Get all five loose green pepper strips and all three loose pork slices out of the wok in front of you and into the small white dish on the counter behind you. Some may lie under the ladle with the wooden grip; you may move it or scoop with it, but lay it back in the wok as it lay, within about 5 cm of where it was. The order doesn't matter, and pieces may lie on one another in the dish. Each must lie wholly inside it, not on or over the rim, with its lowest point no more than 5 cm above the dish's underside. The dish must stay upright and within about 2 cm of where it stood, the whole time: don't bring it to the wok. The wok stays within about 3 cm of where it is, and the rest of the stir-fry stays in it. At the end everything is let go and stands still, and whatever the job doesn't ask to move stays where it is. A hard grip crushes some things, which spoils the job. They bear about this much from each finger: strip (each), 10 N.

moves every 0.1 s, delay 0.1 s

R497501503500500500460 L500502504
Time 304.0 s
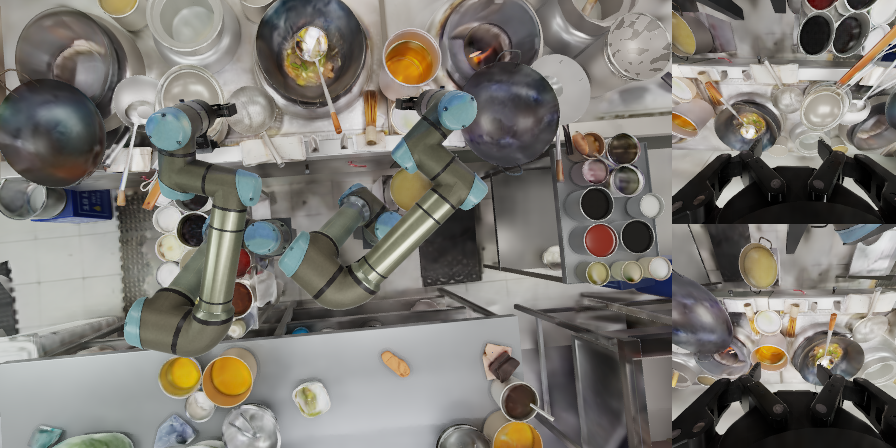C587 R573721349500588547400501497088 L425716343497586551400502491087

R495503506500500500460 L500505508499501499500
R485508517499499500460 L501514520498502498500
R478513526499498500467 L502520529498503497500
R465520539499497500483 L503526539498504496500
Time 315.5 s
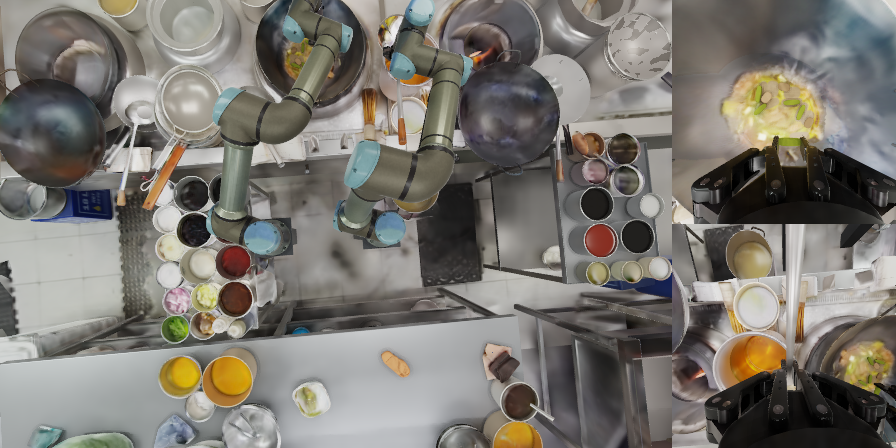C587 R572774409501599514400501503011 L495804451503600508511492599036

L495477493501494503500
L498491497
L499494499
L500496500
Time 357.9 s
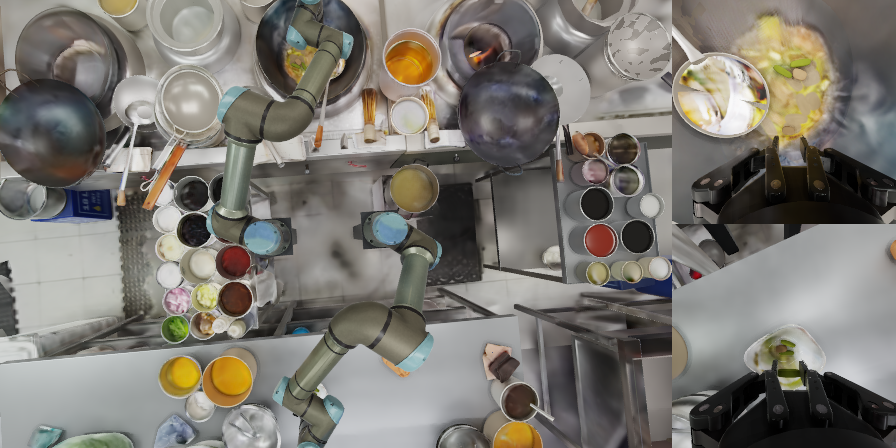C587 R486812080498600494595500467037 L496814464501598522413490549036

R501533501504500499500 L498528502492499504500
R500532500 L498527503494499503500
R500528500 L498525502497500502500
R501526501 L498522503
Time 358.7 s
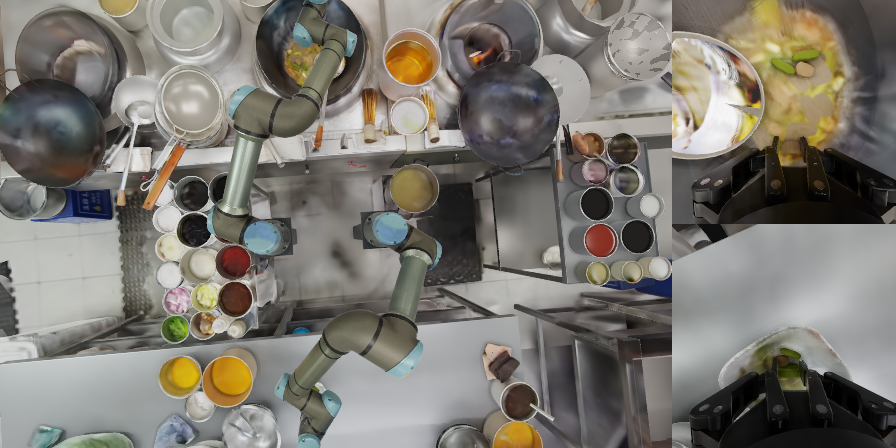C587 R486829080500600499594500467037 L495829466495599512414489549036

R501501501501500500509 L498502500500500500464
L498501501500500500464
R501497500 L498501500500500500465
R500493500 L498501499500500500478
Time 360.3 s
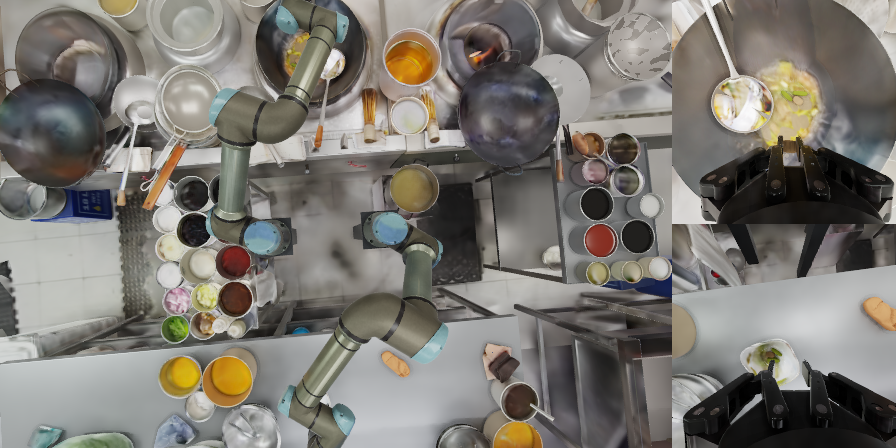C587 R497795087500600500600500493046 L487799456499600509403497526022

R500498500 L499497501
R500498500 L499497500
R500498500 L499497500
R500498500 L499497500
R500498500 L499498501
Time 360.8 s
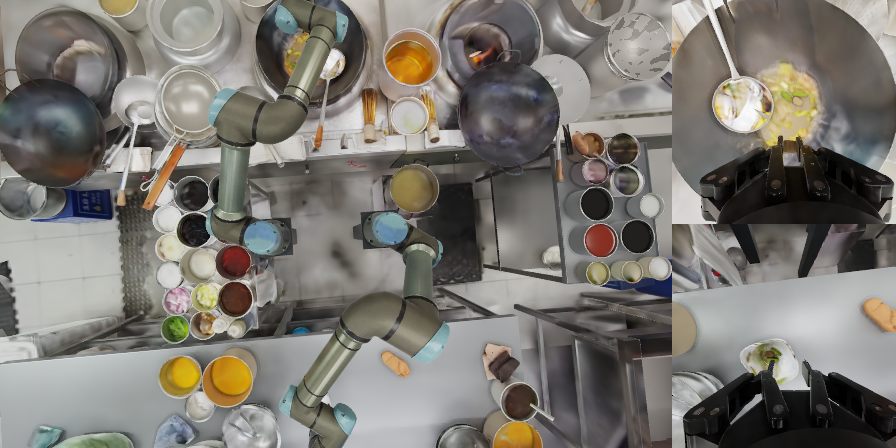C587 R497795087500600500600500494046 L487798456499600509403497526022

hold
hold
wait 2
R504496503 L498495497
R507492505 L496492495500499500490
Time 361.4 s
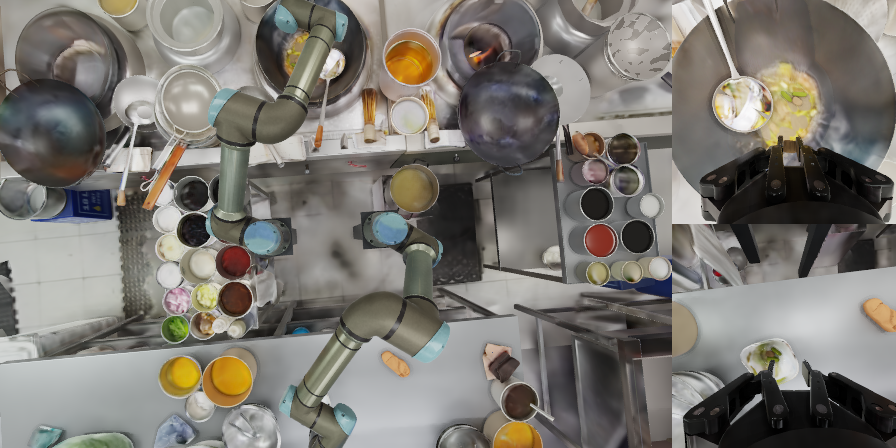C587 R497794087500600499600500494046 L487798456499600509403497526022

R521485514501497499500 L486484482500496500490
R532480522501496499500 L477479472499494500490
R553477537500493500500 L461474453499490499490
R564478546499492500500 L452475443499489499490
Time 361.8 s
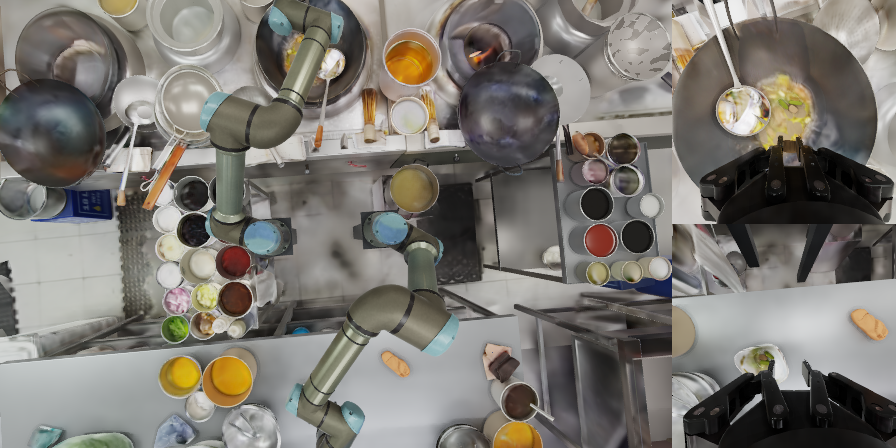C587 R508787095500600500600500498046 L479790447499600509402497519022

R576483554500491500500 L444480431499487499490
R578486556500491500500 L443483429499487499490
R581490558500491500500 L441488426499486499490
R579491559499490500500 L441489426499486499490
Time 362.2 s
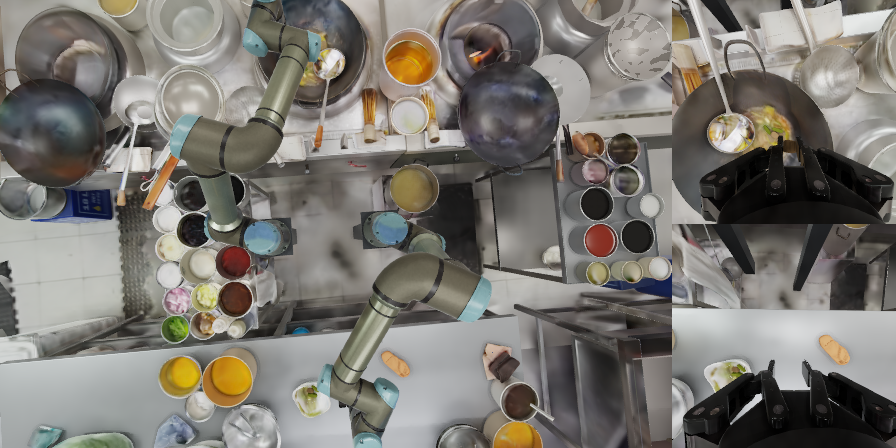C587 R536781115500600500599500510046 L458783422499600508400499502022

R579494560500490500500 L441493425498486499490
R579495560500490500500 L441493425498486499490
R578497561500491500500 L441496424498486499490
R578498562500491500500 L441496424499486499490
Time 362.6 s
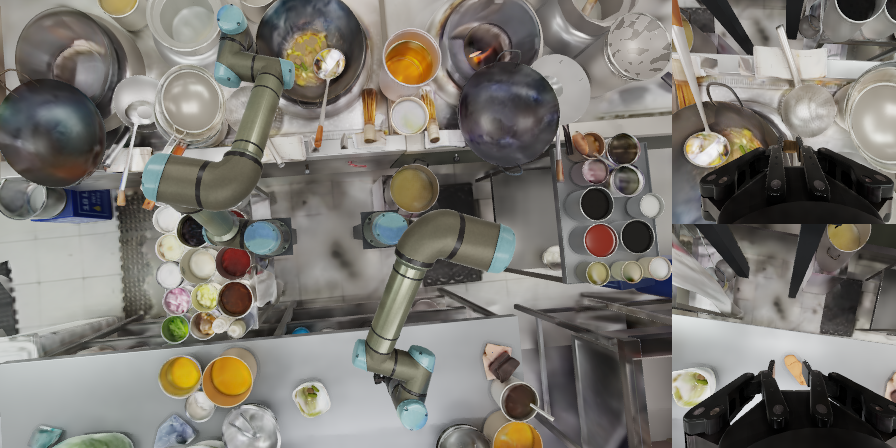C587 R566779136500600500597500523046 L436780395499600505401500484022

R577499564500490500500 L442498423499486499490
R577499565500490500500 L443498423499486499490
R574500567500489500500 L444499423498485499490
R574500568500489500500 L444499423498485499490
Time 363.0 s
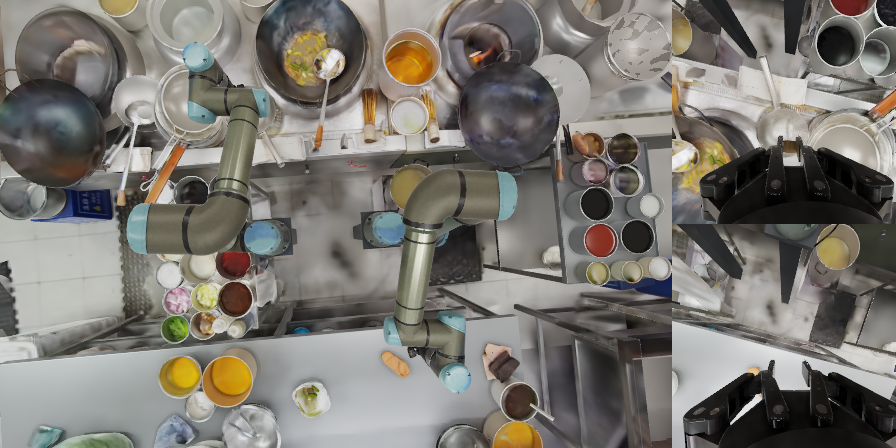C587 R594779160500600499594500535046 L414779367500600504406501467022

R571500570500488500500 L445500422498485500490
R570500572500489500500 L445500420499485500490
R566501575500488500500 L447501419499484500490
R563501577500487500500 L447501419499484499490
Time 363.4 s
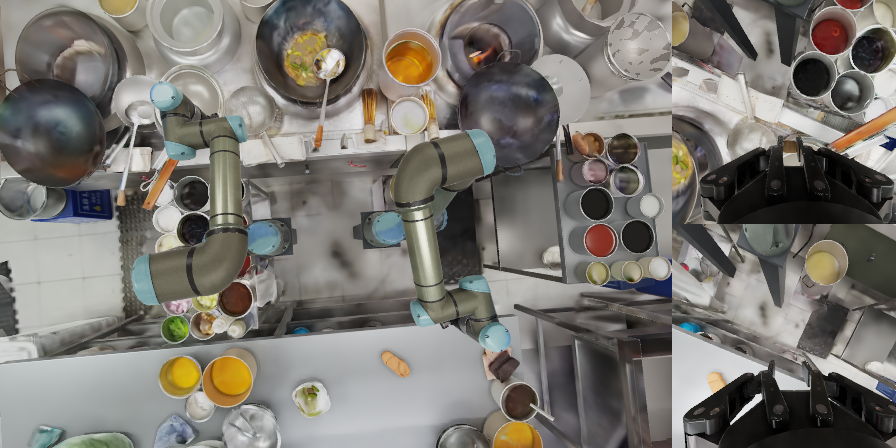C587 R621779186500600499587500548046 L394779338499600503414501449022

R557501581500486500500 L450501418498483499490
R553501584501485500500 L451501417498482499490
R545501589501484500500 L455501415498481500490
R540501592500483500500 L457501414499481500490
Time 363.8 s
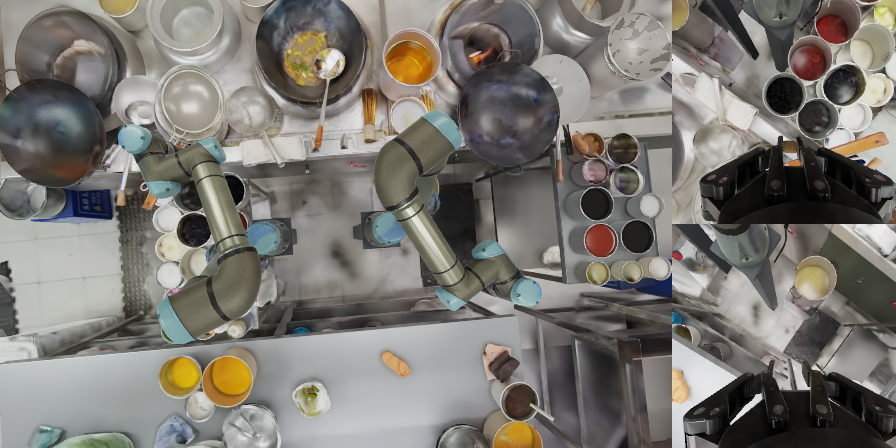C587 R641779216500600500576500564046 L375779308500600501428501430022

R529500595500483500500 L462501412499480500490
R521501597500482500500 L465501410499479500490
R508501598500481501500 L473501409499477499490
R501500600500480500500 L478501407499477499490
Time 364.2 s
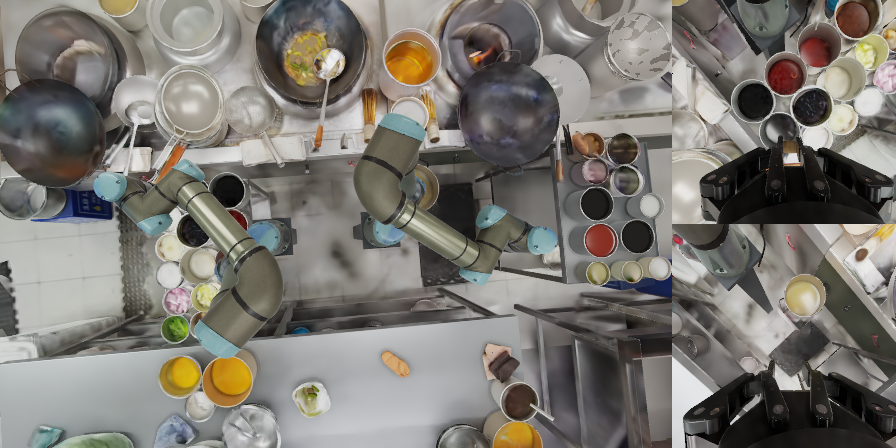C587 R649779247501600500562500578046 L363778280499600500446500416022

R488500598500481500500 L488502405500475499490
R480501597501481500500 L494501405500475500490
R468501594501482500500 L504501405500474500490
R461501592501482501500 L511501406500475500490
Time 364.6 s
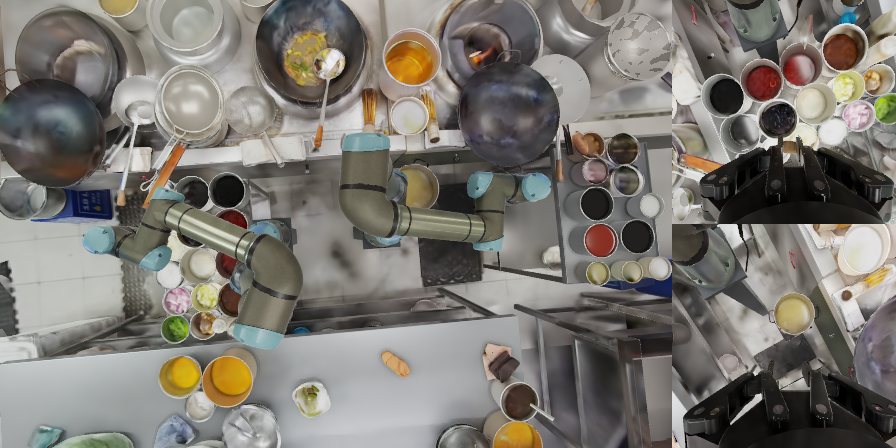C587 R644779287501600500538500592046 L358778241500600500479500402022

R452501587500484500500 L521501407500475500490
R447501585500484500500 L528501408500475500490
R440501580501485500500 L537501412500476499490
R437501577501485501500 L542501414500477499490
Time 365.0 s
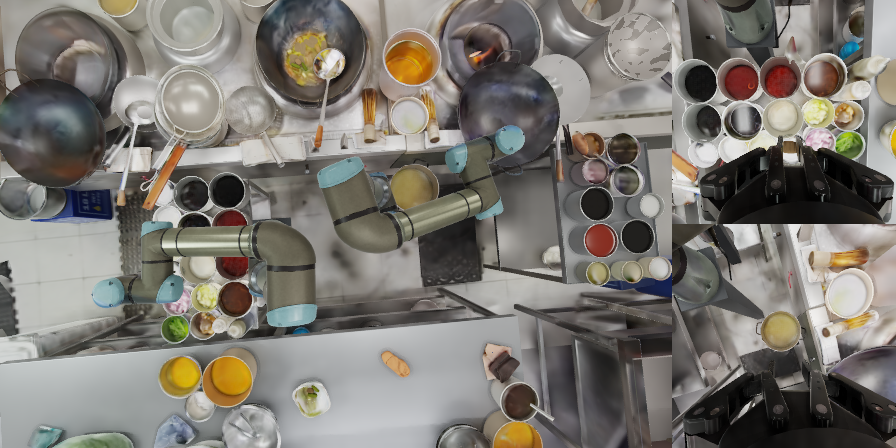C587 R625779319501600501518499598046 L367778207500600500511500401022

R433501574501487500500 L549501418500478499490
R431501573501487500500 L552501420500479500490
R428502570501488500500 L557501424500480500490
R426502568501488500500 L559502425500481500490
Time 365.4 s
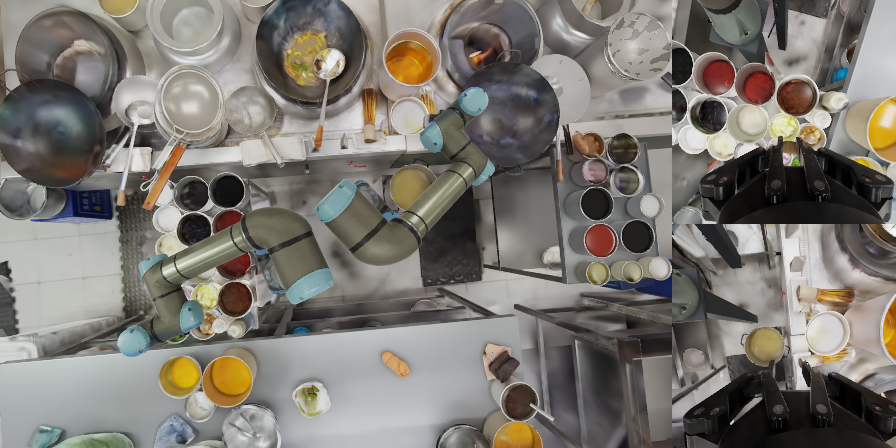C587 R600779346500600502501498600046 L385778178500600500538500407022

R424502566501488500500 L563502428500481500490
R423502565502488500500 L565501429500482500490
R423503564502489500500 L567501432500483499490
R422504563502490499500 L568502433500484499490
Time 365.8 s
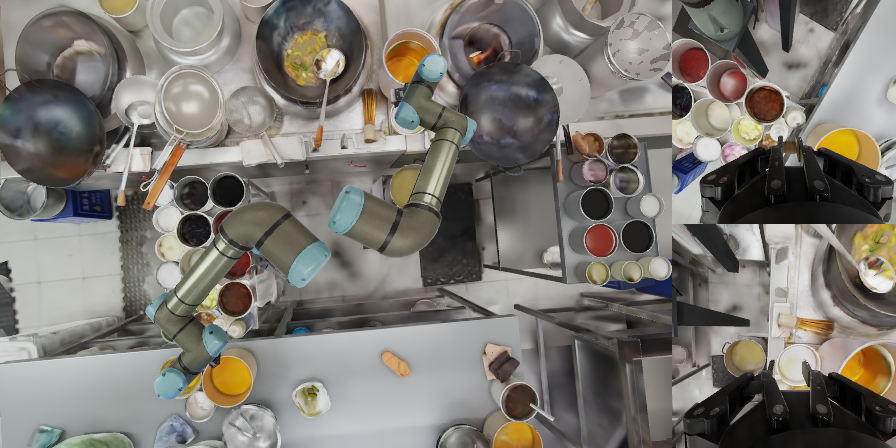C587 R573779370500600505486495599046 L408778151500600500558500419022

R421506562501490499500 L570504434500484500490
R421507561502489499500 L571504435500484500490
R421510561502489498500 L571506437500484500490
R420511561502490497500 L572507437499485500490
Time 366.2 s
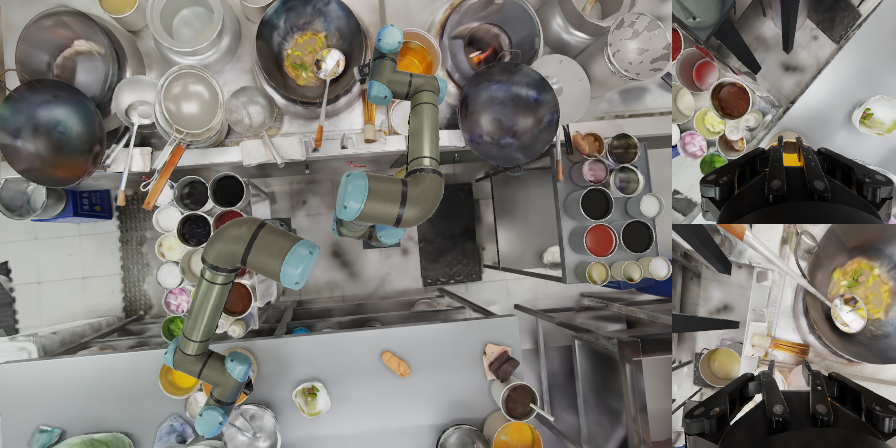C587 R544781393501600508473493596046 L433779127500600499574500432022

R420515560502490496500 L573511438498485501490
R420517559503490496500 L573512439498485501490
R421523557504490495500 L572518440497485502490
R421526557504491494500 L572521440496485502490
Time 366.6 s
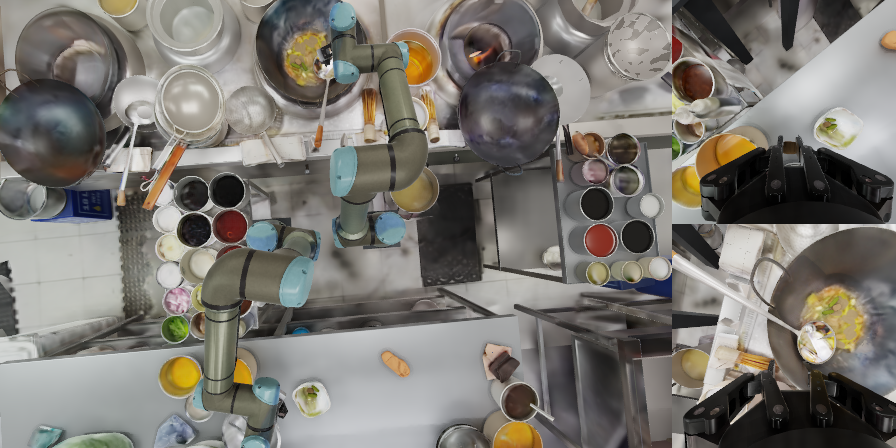C587 R518785412505599511462492592046 L456782107499600496584499446022

R426535553504491492500 L568530444494486503490
R431541550505491490500 L565534448493487504490
R448545537505493490500 L550539461493490504490
R461544528505495490500 L538538470492492504490
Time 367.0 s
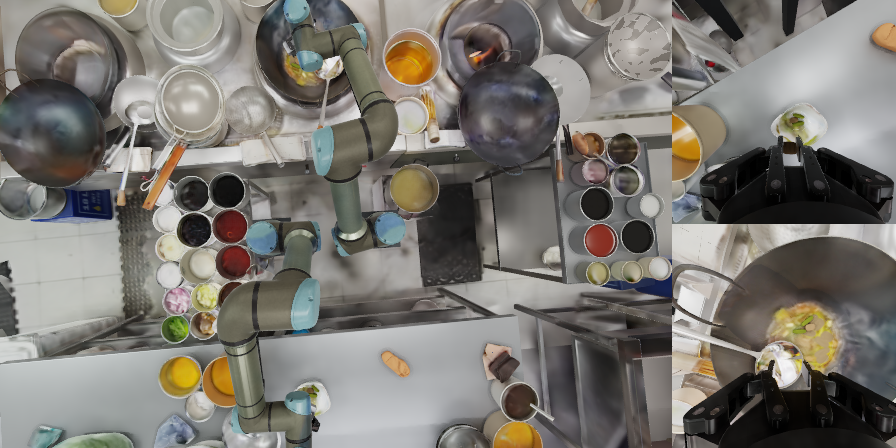C587 R492797432514597518450491586046 L481792086496599488592499462022

R479533514504498493500 L520530484494495503490
R487524508503499495500 L512522492496497502490
R497511502 L503511498
R499508501 L501507500
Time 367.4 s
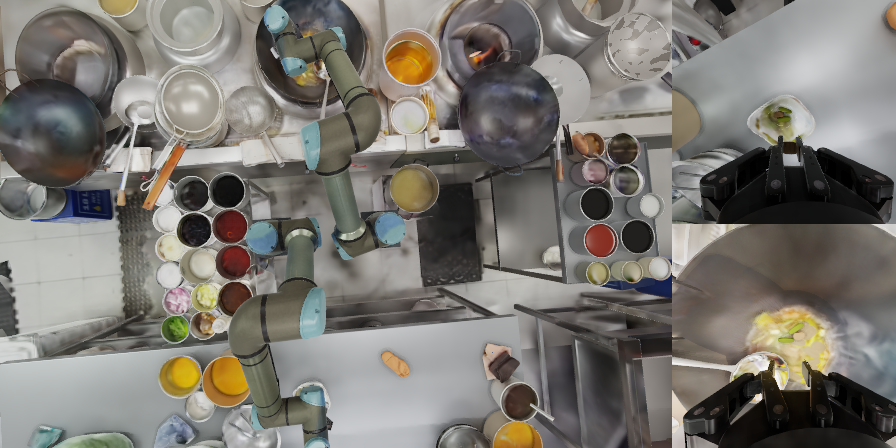C587 R484808437522595524447491584046 L489801079494598479595499467022

R500503501 L500503501
R500503501 L500503501
R500503500 L500503501
R500503500 L500503501
R500502500 L500502501
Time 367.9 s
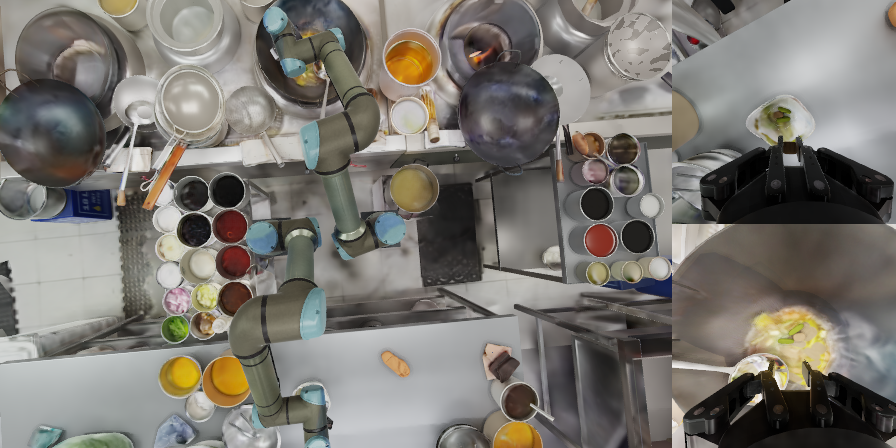C587 R484808437522595523447491584046 L489802079493598480595500467022

hold
hold
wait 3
R500502500499500501500 L500502500501500500490
R500503500 L500504500502500500490
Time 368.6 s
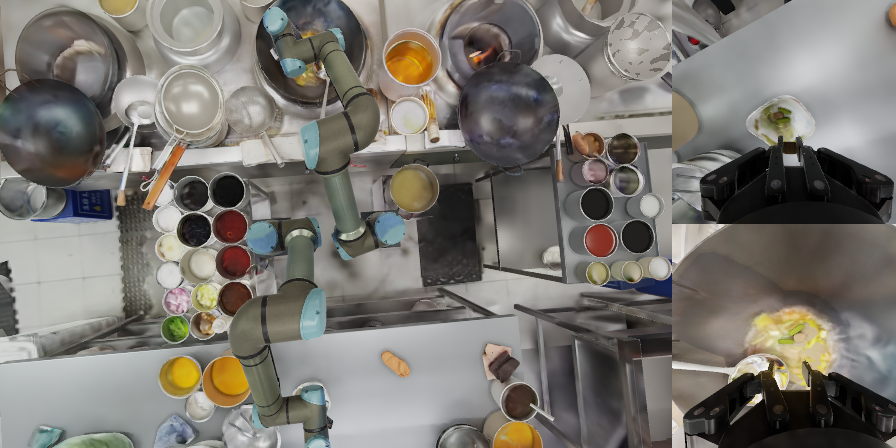C587 R484808437522595523447491584046 L489802080493598480595500468022

R500508500497499504500 L500511500506500498490
R500512501496499506500 L500516499508500497490
R500519501494499509500 L500524499510500496490
R499522501493500510500 L500528499510500497490
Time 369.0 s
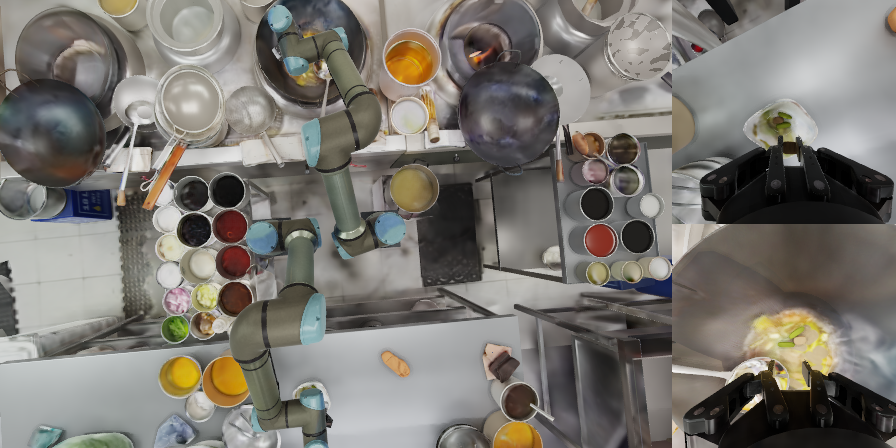C587 R484812438515597519447492584046 L489808080496599489595500468022

R499524501493500510500 L499532500509500497490
R499526502494499510500 L499532499507500498490
R499527502495499507500 L499532499504500498490
R499527502497499506500 L499531499503500499490
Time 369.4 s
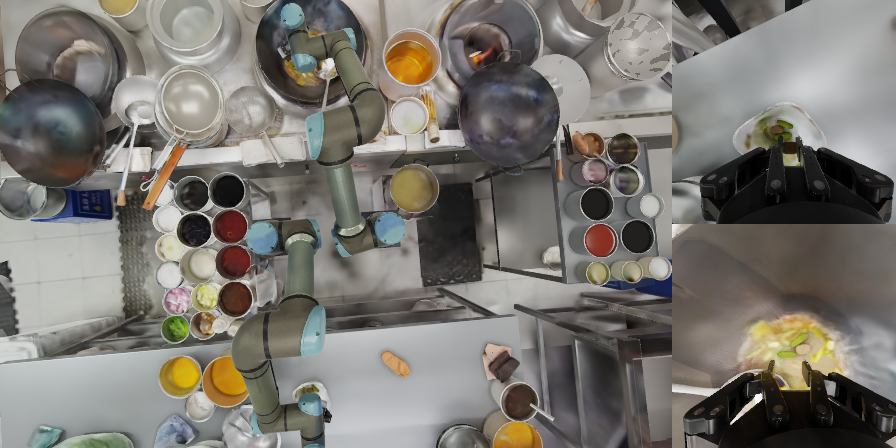C587 R484822438502599511447492585046 L489820080499600499595500468022

R499525501498500503500 L499528499
R500522502 L499525500
R500516501 L499516499
R500509501 L499510500
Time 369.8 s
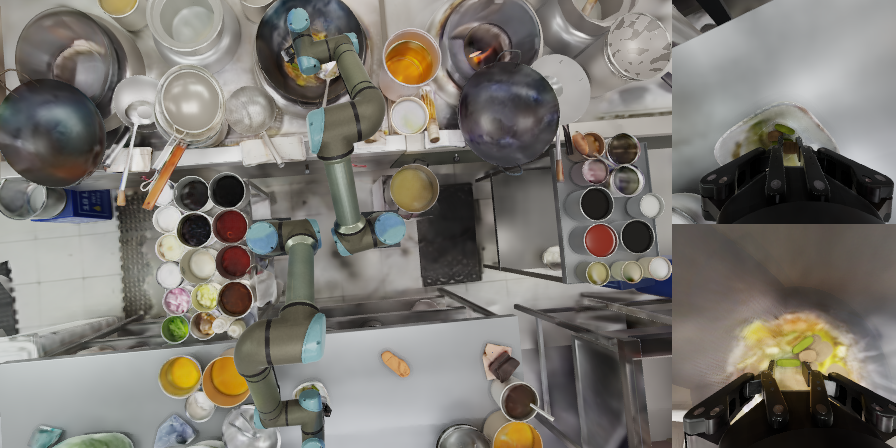C587 R483830439499600509447492585046 L489829080500600500595500468022

R500504500 L499504499500500500514
R500503500 L499502499500500500514
R501503499500500500490 L499501499500500500514
R501502500500500500490 L499500499500500500508
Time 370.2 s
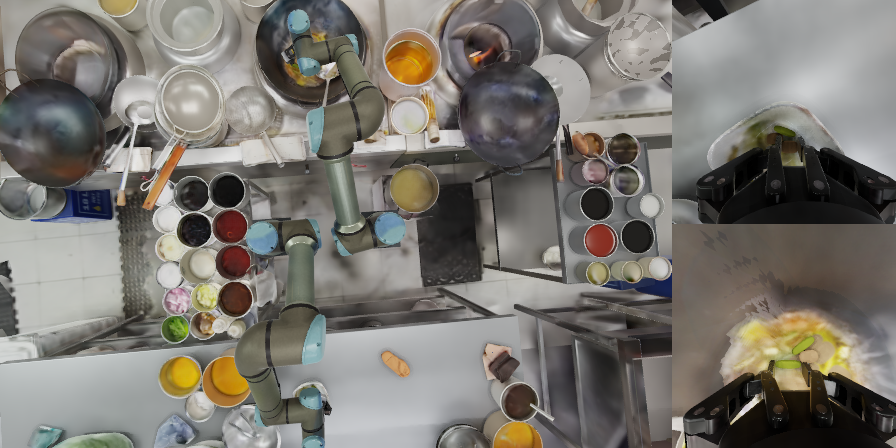C587 R483831439499600510447492585046 L489830080500600501595500468036

R500501500500500500491 L499496499
R501502498 L500492499
R501496498 L500479499
R501491498 L499467499
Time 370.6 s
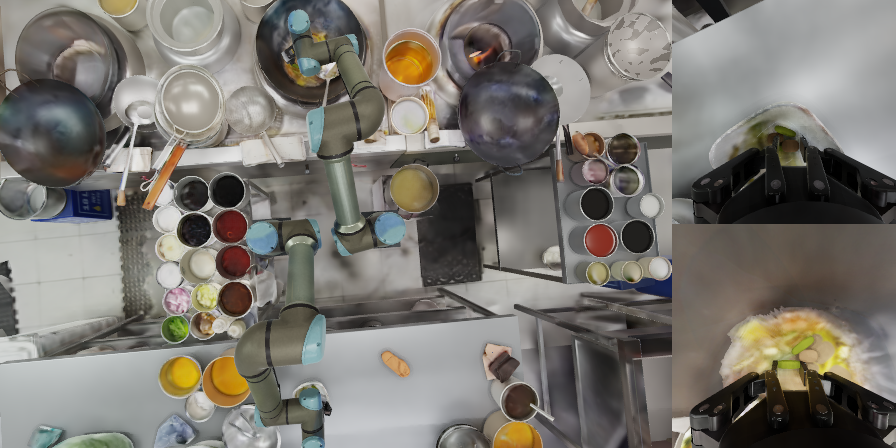C587 R483831439499600510448491585036 L489828080500600501595501468036

R505473495500497499500 L496452501499503500500
R507457494500495499500 L493444504499505500500
R515440490500489499500 L487440509499511500500
R519433487500486499500 L482442513499514500500
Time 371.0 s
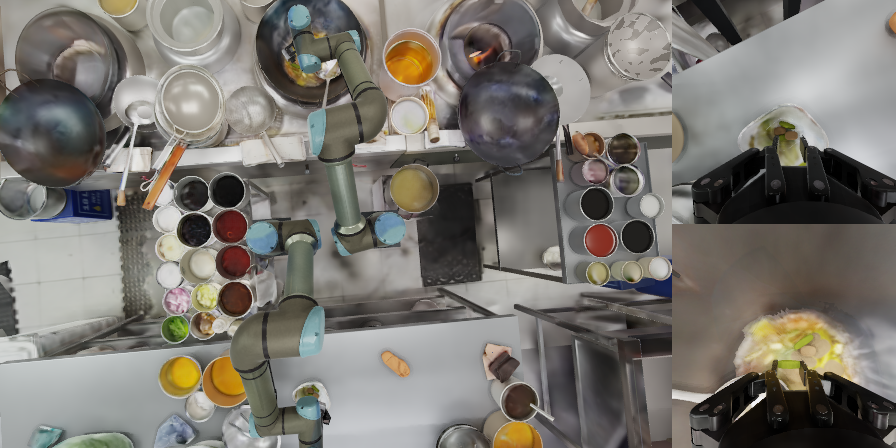C587 R485821437500600509444493582036 L487813081500600501593501464036

R521436487501484499500 L479453515499516500500
R519445488501486499500 L480463515500515500500
R513465492501490499500 L486478511500510500500
R508476495501494500500 L491486507500507500500
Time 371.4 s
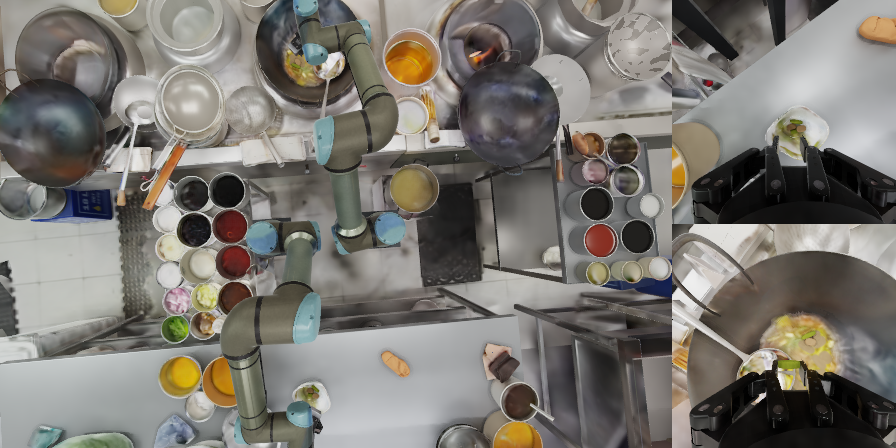C587 R492801433500600509430493571036 L480797087500600501585501447036

R503490498 L497494502
R502493499 L498496501
R500496500 L500498500
R500496500
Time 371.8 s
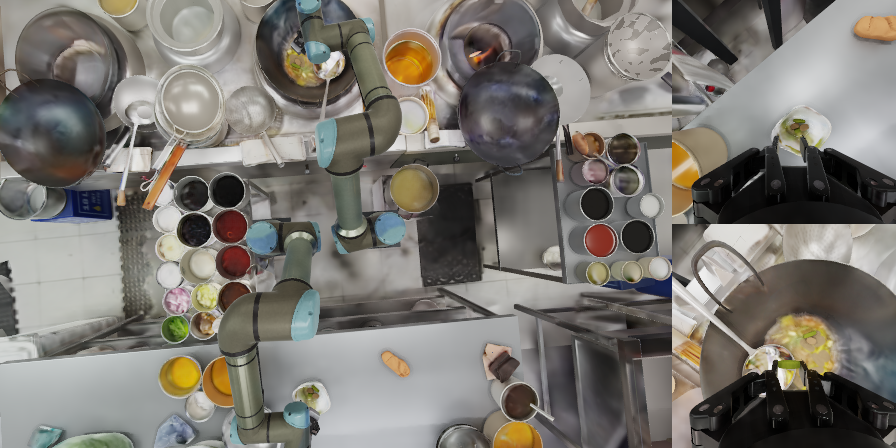C587 R494798432499600509427493568036 L479795088500600501583501444036

R500496500
R500497500
hold
hold
hold
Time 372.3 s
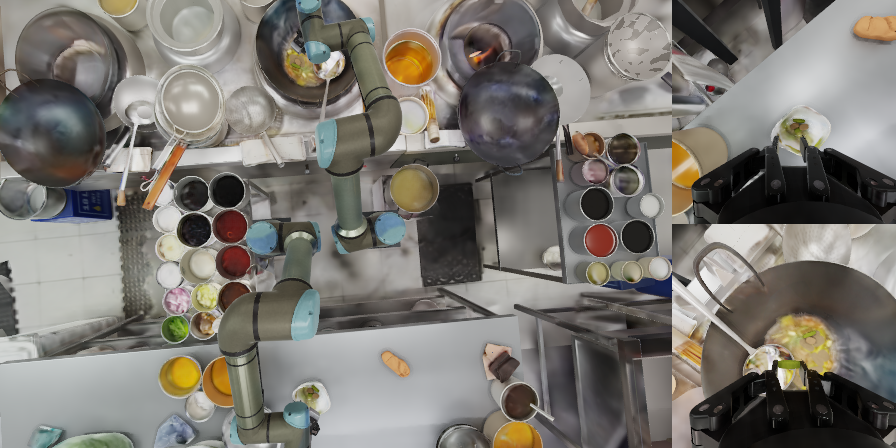C587 R494797432499600510427493568036 L479794088500600500583500444036

hold
R503496498500501500500 L497496502
R506492496 L495493504500501500500
R519483486499504500500 L483485513500504500500
R531478478499506500500 L474480521500507500500
R552474464499510500500 L456476535500511500500
R564476455499511501500 L446476544500514500500
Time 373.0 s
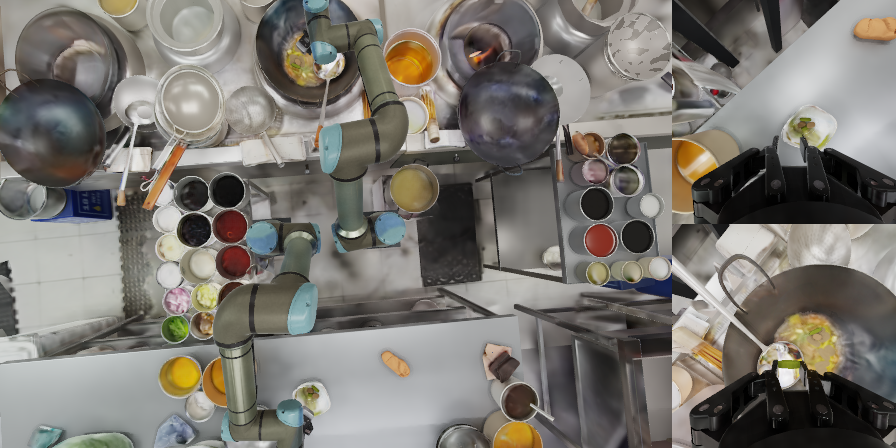C587 R504789424500600509432493573036 L470788095500600500578500438036

R575479446499513501500 L435481553500516500500
R577483444498513501500 L433484555500517500500
R580487441498514501500 L432490557500517500500
R580489441498514501500 L432491557500517500500
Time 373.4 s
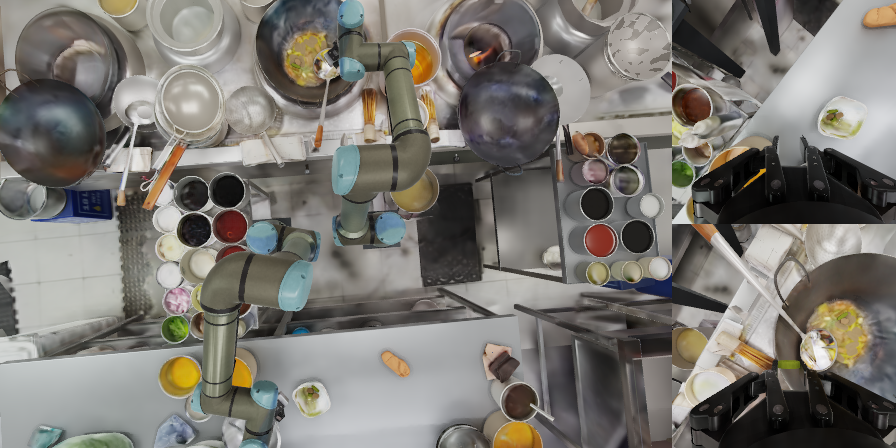C587 R532783404500600507445494584036 L446781115500600500563500423036

R580493440499514501500 L433495559500517500500
R579494440499513500500 L433495559500517500500
R578496439498514500500 L434497560500517500500
R578496438498514501500 L434498561500518500500
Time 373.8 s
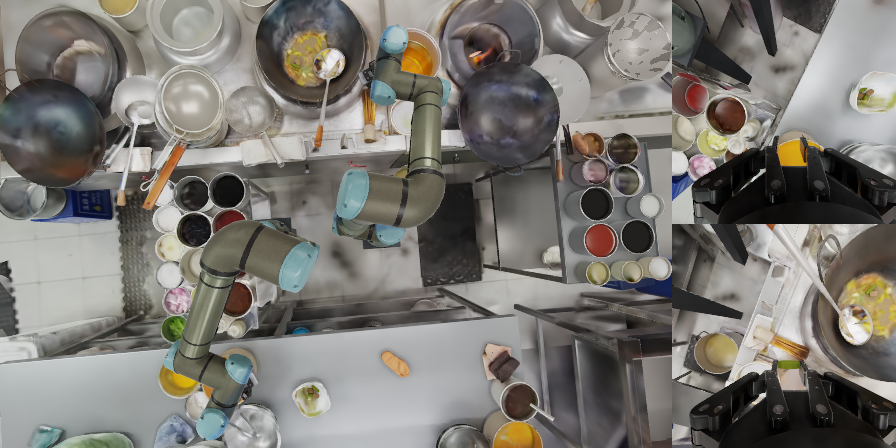C587 R561780381500600505461495592036 L422779137500600500545500411036

R578498437498515501500 L436500563500518500500
R577498436499514501500 L437500564500519500500
R576499435498515500500 L438500565500519499500
R575499434498515500500 L439500566500520499500
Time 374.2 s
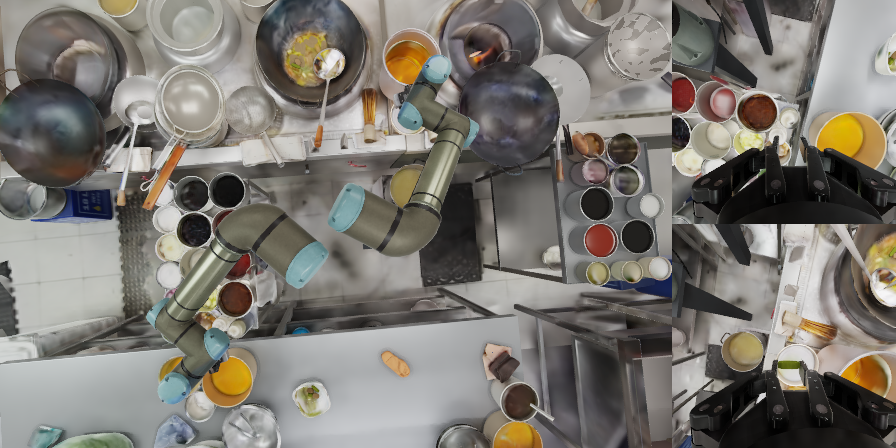C587 R589779357500600503479497598036 L399779161500600500522500402036

R573500432498516500500 L442500568500520500500
R572500430499516500500 L444500571500521500500
R569500427499517500500 L448500574500522500500
R567500425499517501500 L451500575500522500500
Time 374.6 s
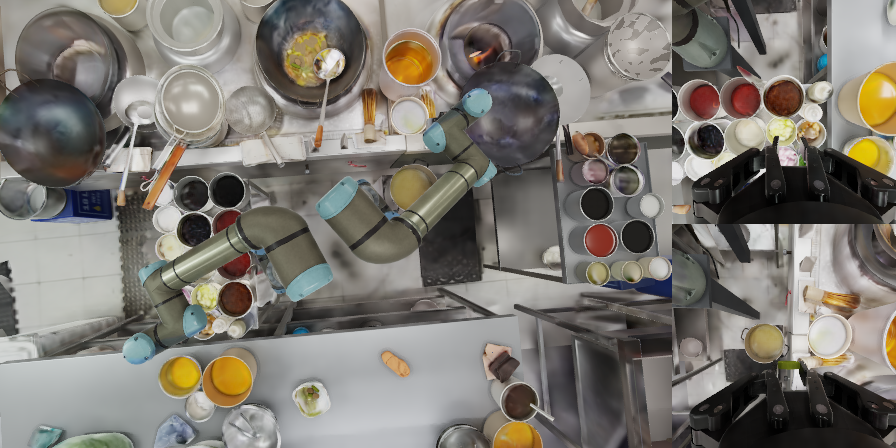C587 R612779335500600502497498600036 L381779183500600500499500400036

R563500421498518501500 L457501577500523500500
R560500419499519500500 L460501580500524500500
R552500415499521500500 L467501583500525499500
R548500413499521500500 L471500585500526499500
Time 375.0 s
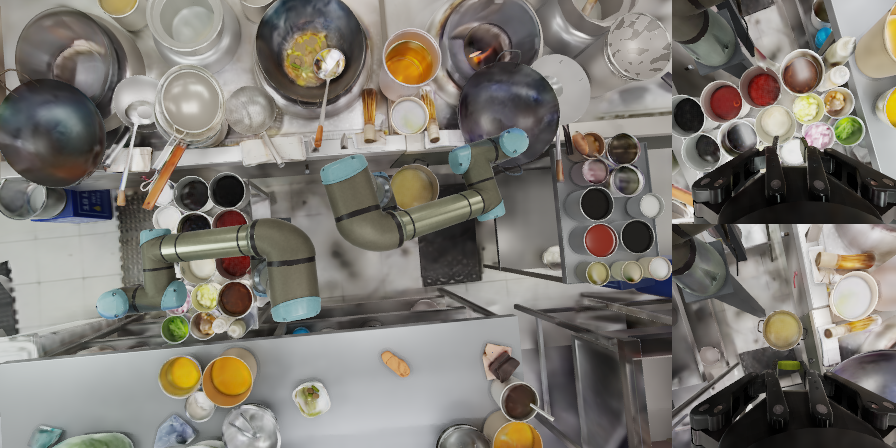C587 R637779302501600500524500597036 L363779216500600500465500406036

R538500408499522501500 L480500587500526499500
R532500405499523500500 L485500588500527500500
R521500402500524500500 L494500589500526500500
R513501401500524500500 L500500589500527500500
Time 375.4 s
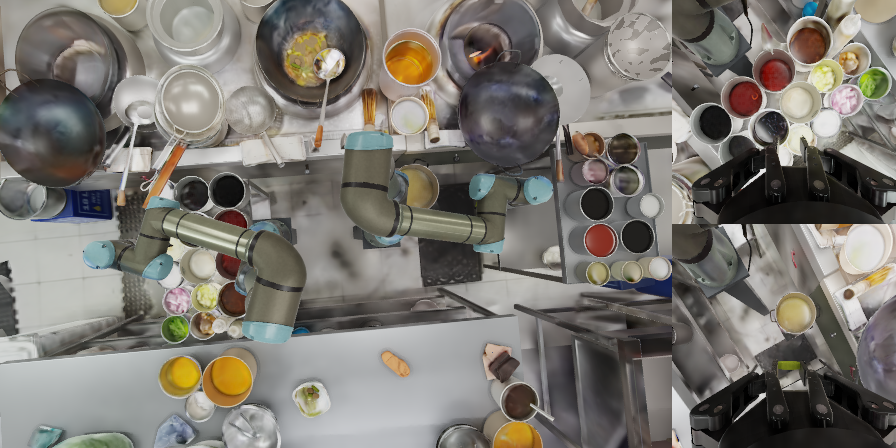C587 R649779267500600499551500586036 L358779248500600500436500423036

R500501401500524500500 L509501589500526500500
R492501401500524500500 L515501588500526500500
R479501403500522500500 L523501587500524500500
R471500404500521501500 L528501586500524500500
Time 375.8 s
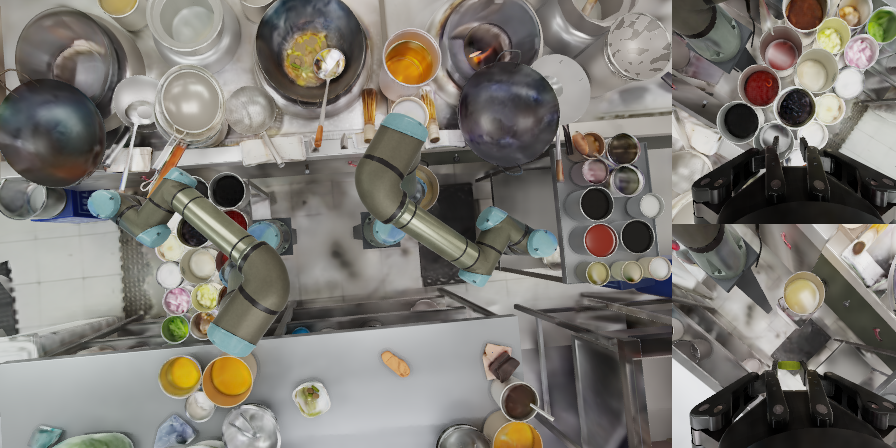C587 R648779235500600499572500570036 L362779277500600500417500445036

R460500409501520501500 L533500584501522500500
R453500412500520500500 L536500583501522500500
R445501416500518500500 L541500580501521500500
R441500419500517500500 L543500580501521500500
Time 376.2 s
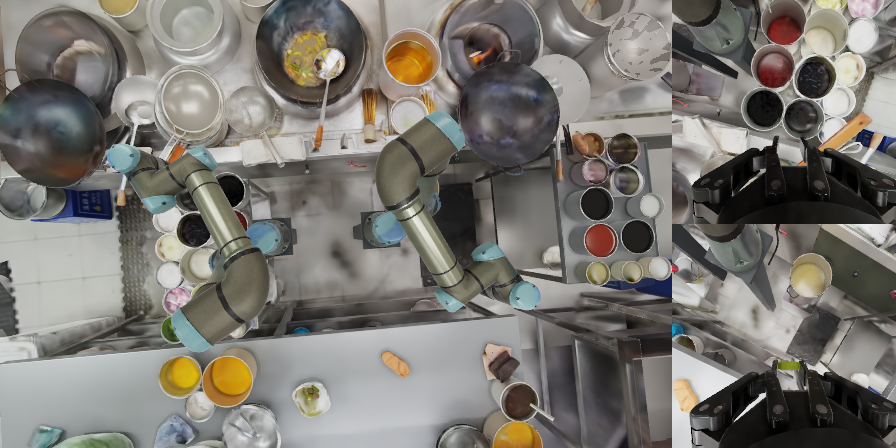C587 R630779198500600499589500546036 L377779311500600501403500475036

R437500423501516500500 L545501578501519500500
R434500424500515500500 L547501577501518500500
R431501427500514500500 L550501576501518501500
R428501429500513500500 L550501575501518501500
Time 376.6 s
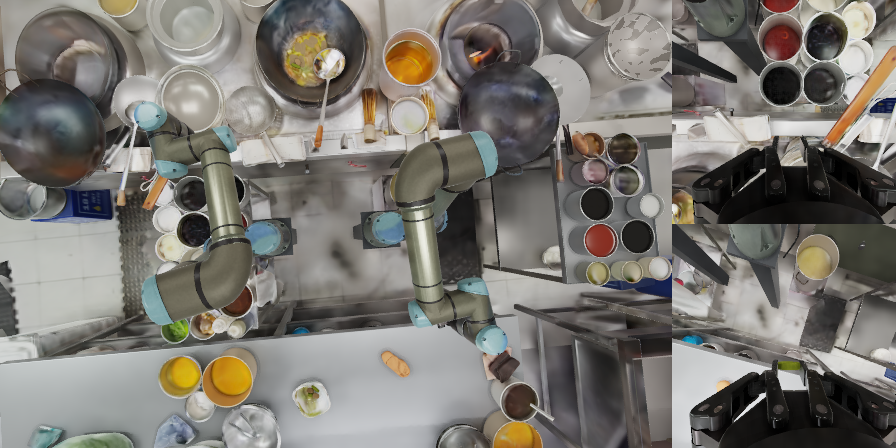C587 R606779171500600499596500529036 L394779339500600503400500498036

R426501432501513500500 L551502574501517501500
R425501433500513500500 L552502573501517500500
R424502434500512500500 L554503573501517500500
R423503435500512500500 L554504573502517500500
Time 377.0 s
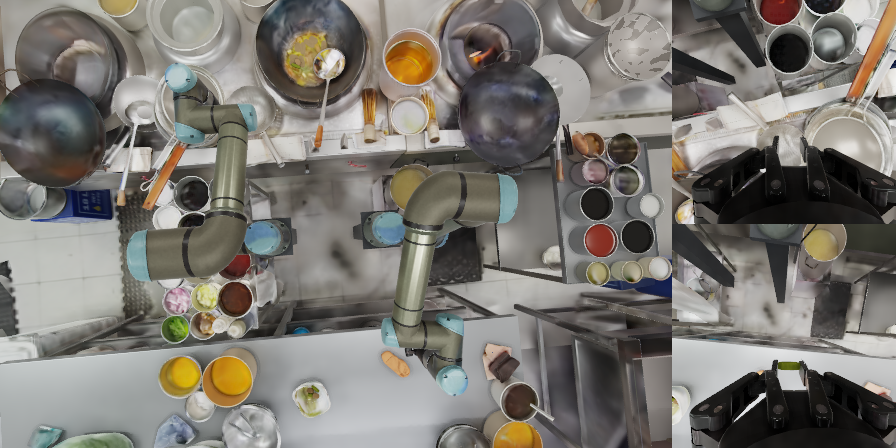C587 R578779147500600499599500512036 L414780365500600504402499521036

R423504436500511500500 L555506572502516500500
R422505437499511501500 L555507572502516500500
R421507438499511501500 L555509571502516500500
R420508438499511501500 L556511571503516500500
